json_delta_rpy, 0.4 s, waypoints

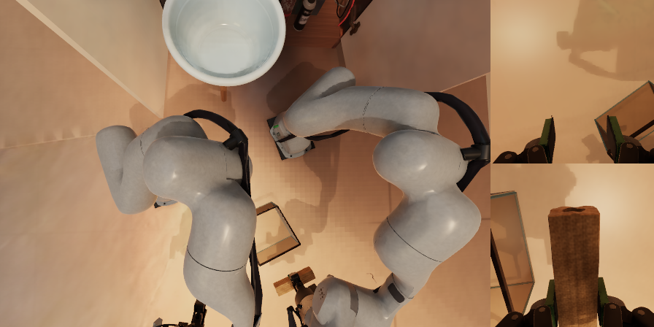R -587 -57 165, -2 1 -100, -100 -5 2, 38. L -484 262 249, 10 -13 -99, 88 -45 14, 55. Camera -109 41 962, 1 -10 -100, -35 -93 9

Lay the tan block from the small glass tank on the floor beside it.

{"right": {"position": {"x": -8.2, "y": 8.8, "z": -21.4}, "rotation": {"roll": 0.5, "pitch": -1.0, "yaw": 1.2}, "grip": 0.00}, "left": {"position": {"x": -11.9, "y": -57.3, "z": 0.9}, "rotation": {"roll": 0.5, "pitch": 1.4, "yaw": 0.5}, "grip": 0.62}}
